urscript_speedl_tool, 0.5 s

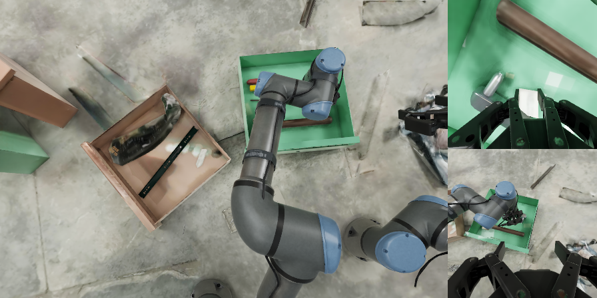R 441 594 181, -18 86 47, 93 -1 36, 87. L 296 1006 335, 1 100 -4, -79 -2 -61, 35. Camera 1027, 0 99 14, 100 0 0

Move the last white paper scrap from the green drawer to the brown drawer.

speedl(in_tool([0.000, 0.000, 0.000, 0.00, 0.00, 0.00]), a=5) # right
rq_move(1) # right
speedl(in_tool([0.001, 0.001, 0.000, 0.00, 0.00, 0.00]), a=5) # left
rq_move(255) # left
